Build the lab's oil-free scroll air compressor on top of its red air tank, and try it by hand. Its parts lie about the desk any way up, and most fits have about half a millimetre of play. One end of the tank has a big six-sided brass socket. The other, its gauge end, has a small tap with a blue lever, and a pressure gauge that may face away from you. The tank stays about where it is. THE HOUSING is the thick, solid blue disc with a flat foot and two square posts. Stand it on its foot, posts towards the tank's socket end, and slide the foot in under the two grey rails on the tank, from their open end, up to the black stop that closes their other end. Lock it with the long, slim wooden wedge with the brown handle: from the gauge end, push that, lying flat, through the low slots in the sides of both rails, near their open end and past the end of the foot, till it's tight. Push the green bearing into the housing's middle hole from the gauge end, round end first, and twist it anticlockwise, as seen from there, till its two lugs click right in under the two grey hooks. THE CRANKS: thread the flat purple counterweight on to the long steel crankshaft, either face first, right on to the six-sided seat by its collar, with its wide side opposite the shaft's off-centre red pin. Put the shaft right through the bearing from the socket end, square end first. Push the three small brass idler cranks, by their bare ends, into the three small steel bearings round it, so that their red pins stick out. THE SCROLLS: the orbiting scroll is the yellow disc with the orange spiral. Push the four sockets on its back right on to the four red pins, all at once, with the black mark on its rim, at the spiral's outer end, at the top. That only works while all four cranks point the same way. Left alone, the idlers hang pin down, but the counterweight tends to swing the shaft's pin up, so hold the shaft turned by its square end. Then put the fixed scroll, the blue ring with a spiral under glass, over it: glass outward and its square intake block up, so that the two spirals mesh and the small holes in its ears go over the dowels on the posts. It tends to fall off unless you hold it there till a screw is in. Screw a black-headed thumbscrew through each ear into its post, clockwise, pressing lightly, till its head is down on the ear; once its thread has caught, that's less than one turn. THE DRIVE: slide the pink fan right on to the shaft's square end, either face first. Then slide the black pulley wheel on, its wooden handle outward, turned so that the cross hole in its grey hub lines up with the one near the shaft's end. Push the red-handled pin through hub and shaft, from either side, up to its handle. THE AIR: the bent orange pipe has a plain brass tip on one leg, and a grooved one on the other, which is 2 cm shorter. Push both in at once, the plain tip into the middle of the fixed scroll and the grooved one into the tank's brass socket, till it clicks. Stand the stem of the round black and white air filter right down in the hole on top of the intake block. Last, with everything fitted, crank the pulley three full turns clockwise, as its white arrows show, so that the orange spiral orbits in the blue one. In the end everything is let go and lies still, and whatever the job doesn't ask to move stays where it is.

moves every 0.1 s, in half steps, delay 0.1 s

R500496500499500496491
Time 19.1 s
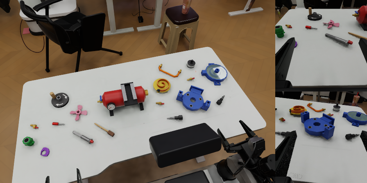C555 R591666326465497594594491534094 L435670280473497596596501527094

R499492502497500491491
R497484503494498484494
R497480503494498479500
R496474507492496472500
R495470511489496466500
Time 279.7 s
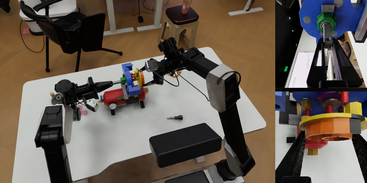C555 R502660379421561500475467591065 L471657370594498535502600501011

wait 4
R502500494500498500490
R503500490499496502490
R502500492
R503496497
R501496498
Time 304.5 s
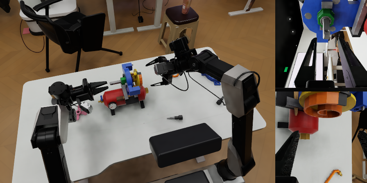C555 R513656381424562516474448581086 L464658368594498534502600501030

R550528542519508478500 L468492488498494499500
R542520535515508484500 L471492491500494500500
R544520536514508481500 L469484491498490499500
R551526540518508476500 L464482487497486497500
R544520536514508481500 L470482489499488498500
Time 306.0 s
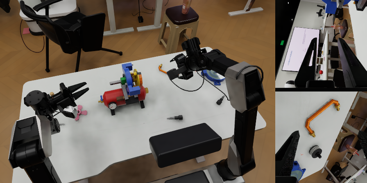C555 R546671403469581550452441565086 L445650361581498559508600494030

R563520527509506471500 L474488482496484499500
R552516522507506477500 L477490485498486499500
R553516520505504476500 L478488481498486499500
R563516521507504471500 L477492479496484499500
R553514518505506476500 L480494482498488499500
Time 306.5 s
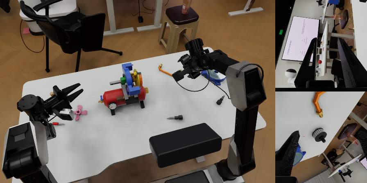C555 R561675409491582556440450563086 L439648357572499569510599491030

R556514515503506476500 L479492479498486501500
R566514516503504470500 L475494478496482501500
R553512512501504477500 L481494480498486499500
R555514510501506477500 L482494478498488499500
R567512512501504469500 L478500475496484499500
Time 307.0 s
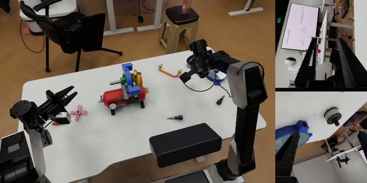C555 R573677411508581558434461564086 L435647353565500576511599490030

R552510509499504477500 L482498478498486499500
R556510508499506477500 L485496479498488501500
R567510507497504468500 L482500476496486501500
R551508505499504477500 L485498481498490501500
R555510504496506478500 L487498480498490501500
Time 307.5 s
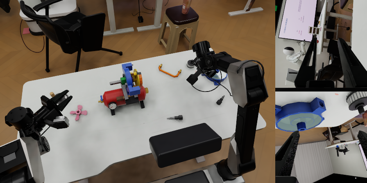C555 R587679413529577557428478566086 L431647348556502583513598488030

R562508504496506472500 L487502481498490499500
R553508503496506478500 L491500483498490499500
R545512503496504484500 L492500485499492502500
R538510505496502484500 L494500486499494502500
R538510505496504484500 L493502489498494499500
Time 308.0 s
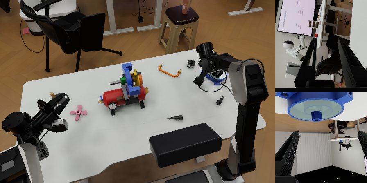C555 R599681414546572553428495569086 L429648345550504586515598487030

R530510505497504489500 L494502492
R521512506500502494500 L496500493499496502500
R516512509 L497500491
R514512508 L497500491500496500500
R512512508 L496500493
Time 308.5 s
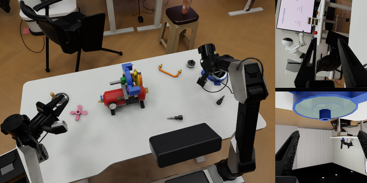C555 R604683415550570552429499570086 L428648343548505588515598486030

R512512508 L496500493499496502500
R510512507 L496498493
R507510504 L497498495
R503506503
R503502503
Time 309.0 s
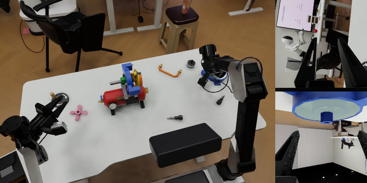C555 R605685416550569551429499570086 L427648343547505588515598486030

hold
hold
hold
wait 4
R508512509498500499460
R516522515498500499460
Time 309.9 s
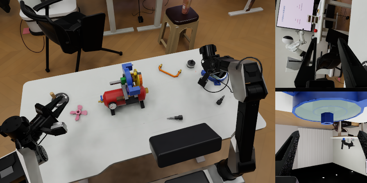C555 R606685417550569551429500570080 L427648342546505588515598486030

R520528516498502501468
R517524513498502501488
R510514509
R508510509
R508510509
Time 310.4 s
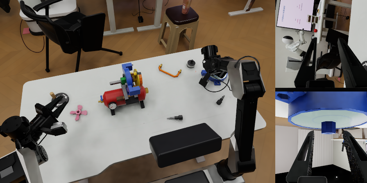C555 R609690420550570550429501571042 L427648342546505588515598486030

R508512509
R508512507
R508510509
R507508506
R503504503
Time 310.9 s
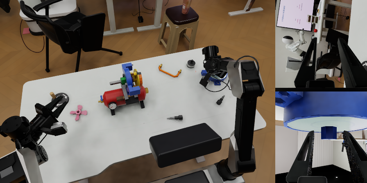C555 R611693422550570550429500571042 L427648342546505588515598486030

hold
hold
hold
R500500500498500499460
R498500499498500499460
R499502498498500499472
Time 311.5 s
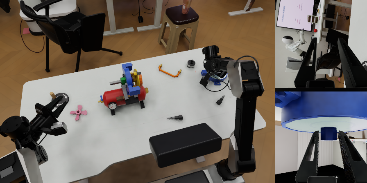C555 R611693422550570550429500571025 L427648342546505588515598486030

R499502498498500499479
R499502498498500499479
R501502498498500499479
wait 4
R501488498 L505496506497502495513
R500474500 L507494512496504493513
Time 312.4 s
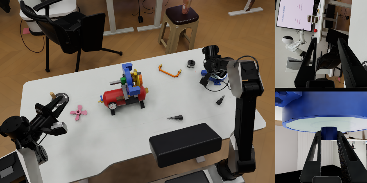C555 R611692422550571549429501571022 L427649342546506588516598485035

R489454501505500506490 L515486525495508488507
R477438506509500511490 L523482534494514484500
R453436511517498522490 L531482543491518481500
R429444514522494530490 L534480548490520478500
R445466511517494522490 L525486535494514486500
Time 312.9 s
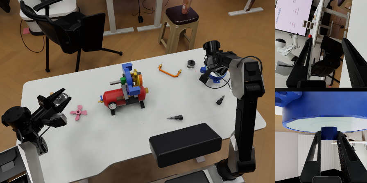C555 R606686421543575550429493570022 L431645349554504584526594479042

R444472506514494523490 L528488533492514485500
R434474505516494532490 L537486538487518480500
R448474505514496523490 L532486532492514485500
R443470504514496523490 L533488531489514486500
R432474503514496531490 L538488532485518481500
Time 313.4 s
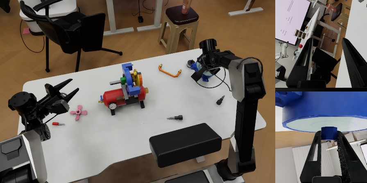C555 R591683421523579557431472566022 L438641357564502577537587466042

R443474504512494524490 L533490529490514485500
R441470501512494524490 L534494527489514486500
R432470497512494531490 L540492528484516483500
R442470497512494524490 L536492525488514486500
R439470494509494526490 L539494524487514488500
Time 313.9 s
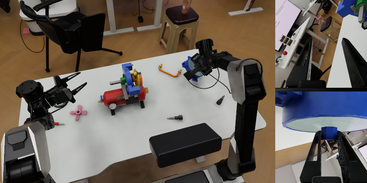C555 R578681420504579561436456562022 L445639363572501569543577454042

R432470490507494531490 L543496525482516484500
R443470494509494526490 L537496522487514488500
R440466491507494525490 L538498520487514488500
R433466486505494531490 L542498519482516484500
R441468487505494526490 L539498518485514487500
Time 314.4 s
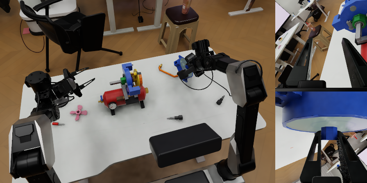C555 R564679416485578561445442560022 L454637368579500561546565439042

R441466482505492526490 L541500516484514489500
R435464479504492530490 L545500518481514486500
R442464483505492526490 L542500514483514489500
R440462478503492526490 L540504512482514490500
R437462473500492529490 L542502513479514487500
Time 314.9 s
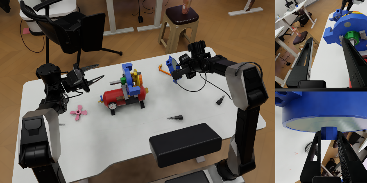C555 R549675410463574557457432560022 L463637371586500551545548425042

R443464475501490525490 L541500510484512489500
R443462473501490525490 L543504511484514491500
R441460468498490529490 L545504509478514489500
R446462469498490527490 L541504510482512490500
R448460466498490527490 L544506507482512490500
